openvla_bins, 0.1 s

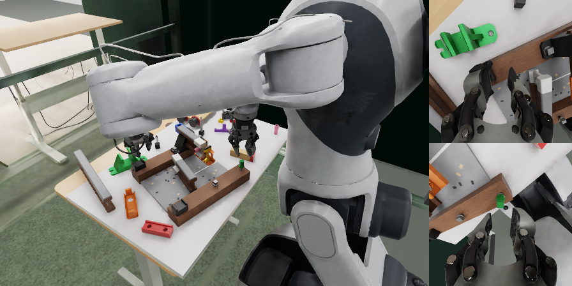R 96 34 927, 2 81 59, 98 -13 15, 30. L -248 21 962, -1 48 88, 94 -29 17, 22. Camera 698, 0 -80 -60

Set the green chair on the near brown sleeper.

129 129 127 127 129 128 62 127 126 129 127 127 127 48
